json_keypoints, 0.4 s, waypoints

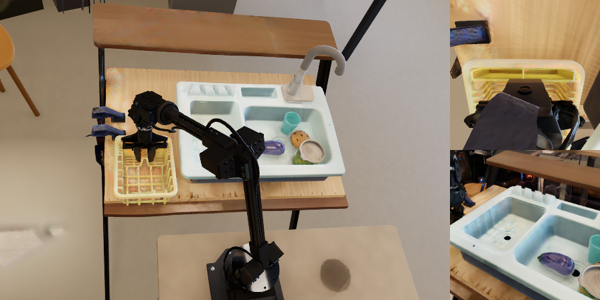R 297 194 5, -25 0 -97, -5 -100 1, 19. Camera -186 263 881, 47 -25 -85, -17 -97 19
{"arm": {"points": [326.4, 193.6, 121.4, 297.8, 213.3, 5.0, 296.0, 174.7, 5.3]}}

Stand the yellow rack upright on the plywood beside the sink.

{"arm": {"points": [325.9, 193.0, 121.5, 298.5, 223.0, 4.9, 296.1, 165.1, 5.0]}}
